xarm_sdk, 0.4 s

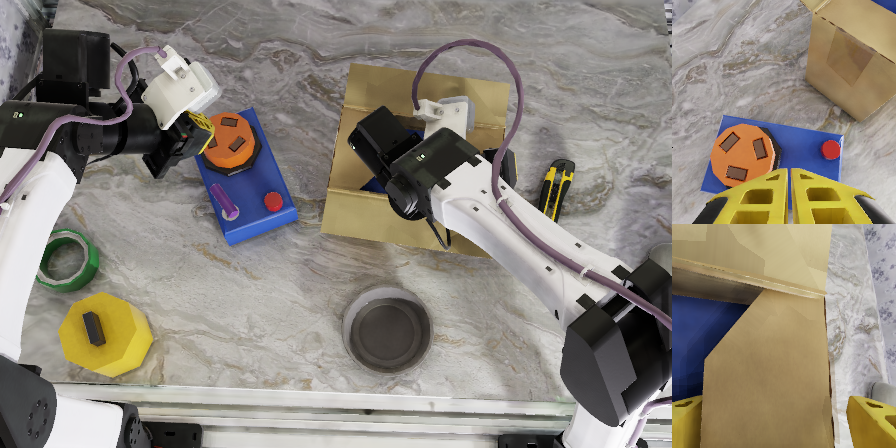R 367 -159 164, 51 -51 -69, -15 -85 51, 69. L 379 192 238, 41 -57 -71, -81 -58 -1, 0. Camera -3 -5 935, 35 3 -94, 4 -100 -2
right.set_servo_cartesian([366.6, -158.8, 164.0, 143.4, -30.6, 10.9])
right.set_gripper_position(628)
left.set_servo_cartesian([378.9, 191.8, 237.9, -179.4, -44.6, -54.8])
left.set_gripper_position(0)

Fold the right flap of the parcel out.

right.set_servo_cartesian([361.0, -175.8, 202.0, 144.3, -29.3, 11.0])
right.set_gripper_position(632)
left.set_servo_cartesian([379.1, 191.8, 238.1, -179.3, -44.7, -54.9])
